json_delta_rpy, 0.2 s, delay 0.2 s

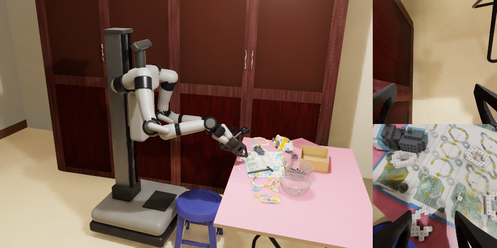R 642 -90 45, 52 48 -71, 68 -73 0, 49. L 518 279 -88, 73 14 -67, 1 -98 -20, 89. Base. Camera 941 -1771 820, -32 88 -34, 94 34 0

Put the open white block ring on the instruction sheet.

{"right": {"position": {"x": -1.3, "y": 3.2, "z": 1.9}, "rotation": {"roll": 0.3, "pitch": -0.3, "yaw": 0.3}, "grip": 0.53}}
